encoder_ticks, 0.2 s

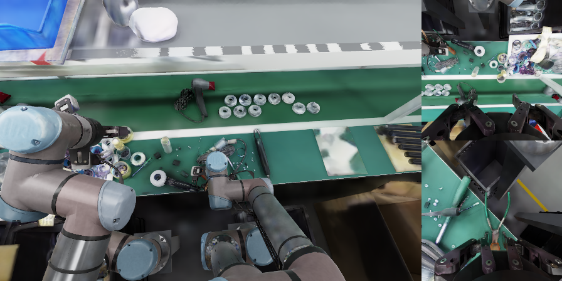R joints 90 -98 150 -141 -90 -45, 280 -75 20, 0 0 -100, -72 69 0, 36. L joints 72 -125 112 -101 -81 -15, 375 271 407, 44 3 -90, 0 100 3, 87. Camera 73 -3 968, 41 -8 -91, -9 -99 5
3074,929,3754,442,1023,1534,36,2863,623,3328,894,1131,1874,87

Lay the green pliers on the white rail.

3074,937,3757,431,1023,1534,0,2863,623,3328,894,1131,1874,88
